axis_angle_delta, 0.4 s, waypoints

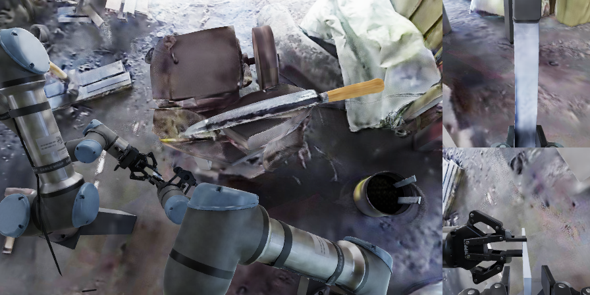R 215 191 326, 22 54 -81, -30 -75 -59, 36. L 239 258 233, -29 -76 -57, -93 36 0, 24. Camera 162 -217 1431, 21 21 -96, 30 -95 -14

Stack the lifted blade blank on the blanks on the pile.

right position: -0.9 -2.2 3.5; gripper: 4.2
left position: 0.0 0.0 0.3; gripper: 0.0
